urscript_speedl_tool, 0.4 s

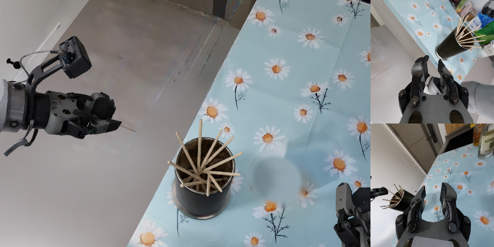R 261 557 150, -2 13 99, 89 46 -4, 37. L -131 579 286, 81 56 17, 41 -33 -85, 21. Camera 757, 0 90 43, 100 0 0

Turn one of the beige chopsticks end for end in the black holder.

speedl(in_tool([0.028, -0.068, 0.018, 0.20, 0.21, 0.23]), a=5) # right
rq_move(178) # right
speedl(in_tool([0.066, 0.061, 0.051, -0.15, -0.15, -0.06]), a=5) # left
rq_move(212) # left
